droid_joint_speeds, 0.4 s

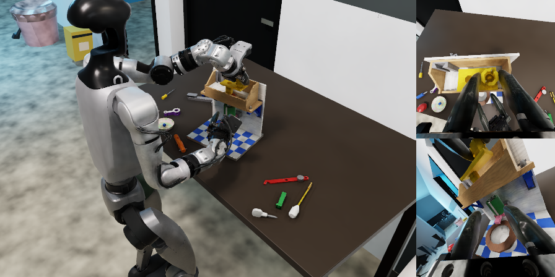R joints -6 -11 8 6 39 4 35, 330 -56 120, 74 67 8, 63 -64 -44, 40. L joints -92 -16 2 54 -65 46 92, 398 -46 232, 64 20 -74, 30 -95 0, 28. Camera -293 -829 783, 47 65 -60, 81 -58 0

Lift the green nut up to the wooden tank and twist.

[0.00, 0.00, 0.00, 0.00, 0.00, 0.00, 0.00, 0.44, 0.11, -0.02, 0.02, -0.09, 0.06, 0.01, -0.02, 1.00]
